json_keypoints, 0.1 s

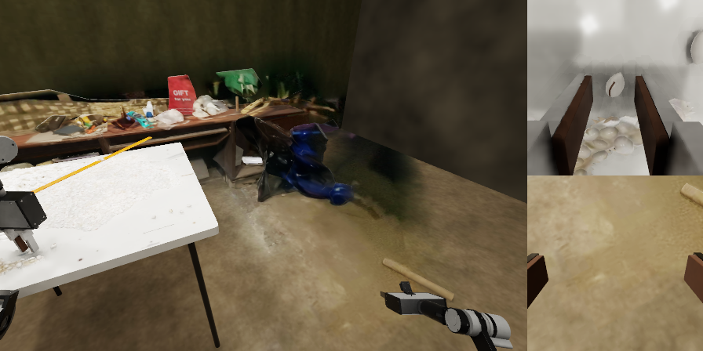R 700 -457 -291, 73 2 -69, 3 -100 -1, 74. L 601 631 22, 0 0 -100, 0 -100 0, 22. Base. Camera 125 0 517, 87 1 -49, 2 -100 0
{"right": {"points": [613.0, -460.0, -208.5, 698.9, -410.1, -290.6, 701.4, -504.1, -291.3]}, "left": {"points": [600.9, 631.5, 142.4, 601.1, 610.4, 22.4, 601.2, 652.5, 22.4]}, "base": [0.0, 0.0, 0.000]}

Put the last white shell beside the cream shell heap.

{"right": {"points": [613.2, -459.9, -208.4, 699.1, -410.0, -290.6, 701.5, -504.0, -291.3]}, "left": {"points": [610.8, 615.8, 166.8, 609.6, 594.4, 46.9, 612.0, 637.2, 46.8]}, "base": [0.0, 0.0, 0.001]}
